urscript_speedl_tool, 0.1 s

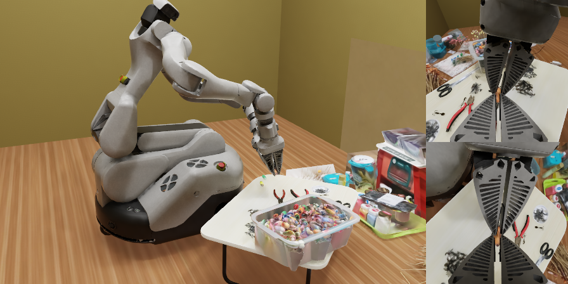R 254 763 1735, 22 96 19, 94 -26 20, 10. L 249 757 1764, 23 60 -77, -97 8 -23, 7. Base. Head -54 47. Camera 895, 0 34 94, 100 0 0

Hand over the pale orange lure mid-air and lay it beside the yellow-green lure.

speedl(in_tool([0.000, 0.000, 0.000, 0.00, 0.00, 0.00]), a=5) # right
rq_move(204) # right
speedl(in_tool([0.000, 0.000, 0.000, 0.00, 0.00, 0.00]), a=5) # left
rq_move(250) # left
set_base([0.000, 0.000, 0.00])
set_head([0.00, 0.00])
